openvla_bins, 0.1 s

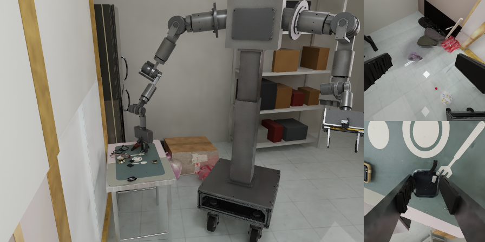R -273 212 1990, 0 94 34, -70 -24 67, 38. L 668 108 1143, -30 88 -37, -90 -14 41, 96. Base. Camera 930, 0 -94 -34

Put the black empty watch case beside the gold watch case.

130 129 127 128 132 130 72 128 128 128 128 128 128 255 128 128 128
